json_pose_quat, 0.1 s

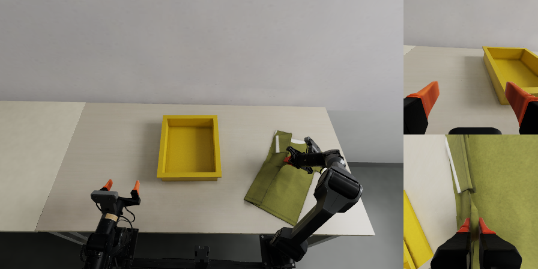R 376 -396 61, 38 42 -82, -41 -72 -56, 11. L 178 298 173, 97 -3 -23, -2 -100 7, 100. Camera -138 0 996, 56 1 -83, 5 -100 2
{"right": {"position": [0.376, -0.396, 0.061], "rotation": [0.267, -0.919, 0.260, -0.129], "gripper": 0.011}, "left": {"position": [0.178, 0.298, 0.173], "rotation": [0.031, 0.784, 0.014, 0.620], "gripper": 0.100}}

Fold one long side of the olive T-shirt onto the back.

{"right": {"position": [0.379, -0.396, 0.064], "rotation": [0.272, -0.919, 0.251, -0.139], "gripper": 0.025}}
